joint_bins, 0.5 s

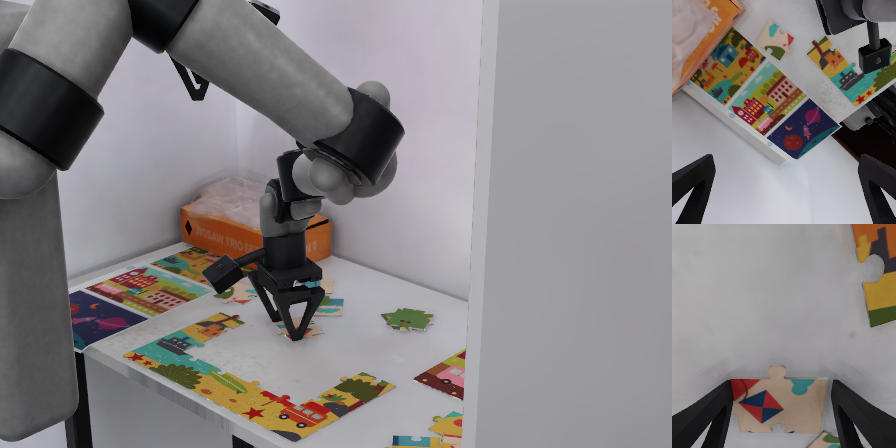R joints -49 24 -74 -88 -42 -9 -69, 406 -3 12, 1 -1 -100, 37 93 0, 62. L joints -100 42 -79 -94 82 82 -19, 401 145 320, 1 1 -100, -71 -70 -1, 89. Camera -501 -883 619, 71 62 -35, 66 -75 0

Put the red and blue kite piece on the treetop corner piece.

128 127 128 130 129 126 127 145 128 128 128 128 128 128 128 253
